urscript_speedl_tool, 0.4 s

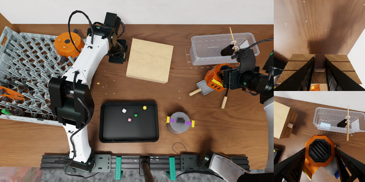R 352 574 278, -14 77 62, 98 0 22, 68. L -59 667 403, 30 93 21, 17 -27 95, 23. Camera 789, 0 94 33, 100 0 0

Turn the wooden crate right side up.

speedl(in_tool([0.000, 0.000, 0.000, 0.00, 0.00, 0.00]), a=5) # right
rq_move(178) # right
speedl(in_tool([-0.058, 0.026, -0.051, -0.42, 0.09, 0.54]), a=5) # left
rq_move(255) # left
